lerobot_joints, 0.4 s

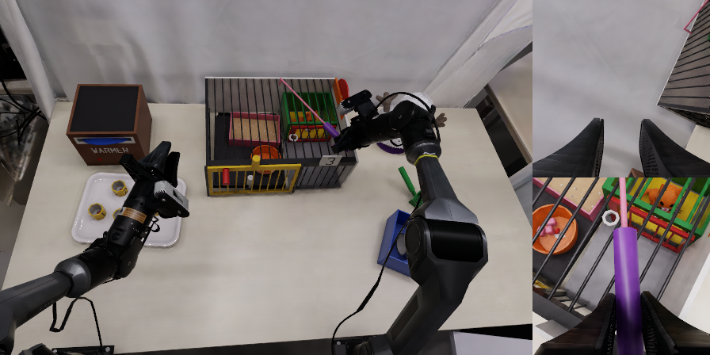R joints -6 115 -99 23 58 -48, 494 -278 192, 40 28 -87, 55 -83 -2, 18. L joints -32 87 -30 -13 -55 71, 379 123 281, 94 -33 5, -10 -41 -90, 25. Camera 3 3 867, 48 -11 -87, -3 -99 10
{"right_j1.pos": -5.5, "right_j2.pos": 115.4, "right_j3.pos": -99.0, "right_j4.pos": 23.4, "right_j5.pos": 57.8, "right_j6.pos": -48.1, "right_grip.pos": 18, "left_j1.pos": -32.4, "left_j2.pos": 87.1, "left_j3.pos": -30.5, "left_j4.pos": -13.0, "left_j5.pos": -54.9, "left_j6.pos": 70.8, "left_grip.pos": 25}

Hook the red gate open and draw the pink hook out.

{"right_j1.pos": -5.7, "right_j2.pos": 114.3, "right_j3.pos": -98.8, "right_j4.pos": 23.1, "right_j5.pos": 57.7, "right_j6.pos": -47.8, "right_grip.pos": 0, "left_j1.pos": -32.4, "left_j2.pos": 87.1, "left_j3.pos": -30.5, "left_j4.pos": -13.0, "left_j5.pos": -54.9, "left_j6.pos": 70.8, "left_grip.pos": 26}
